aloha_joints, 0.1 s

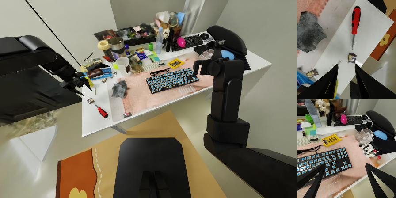R joints -18 13 -2 -113 -5 0 76, 601 -279 146, 82 -11 -56, -4 -99 13, 99. L joints 83 -61 -97 91 -23 -76 35, 483 364 73, -17 -23 -96, -82 57 1, 42. Torso joints 120. Base. Camera 219 26 447, 50 0 -86, -1 -100 0
[1.444, -1.070, -1.695, 1.590, -0.395, -1.335, 0.614, 0.42, -0.315, 0.224, -0.028, -1.971, -0.091, -0.002, 1.320, 0.99, 0.120, 0.000, 0.000, 0.000]

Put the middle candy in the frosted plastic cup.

[1.447, -1.073, -1.729, 1.602, -0.433, -1.290, 0.641, 0.43, -0.315, 0.224, -0.028, -1.971, -0.091, -0.002, 1.320, 0.99, 0.120, 0.000, 0.000, 0.000]
